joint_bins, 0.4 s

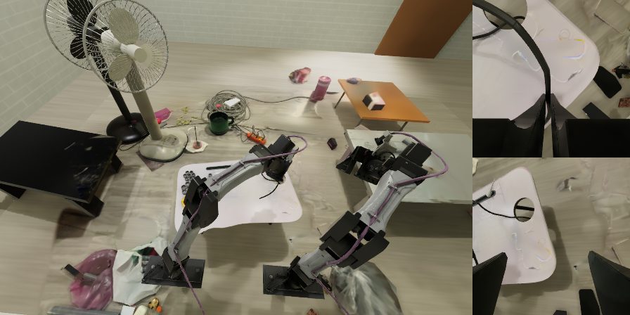R joints -45 94 102 -62 -43 -16, 336 -410 548, 78 18 -59, -6 -93 -36, 87. L joints -47 121 121 -52 4 -13, 342 -167 443, 36 -49 -79, -62 -76 19, 5. Camera -129 11 1126, 64 2 -77, 7 -100 3

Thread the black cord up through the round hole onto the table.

128 128 128 128 128 128 255 141 135 121 117 135 153 0
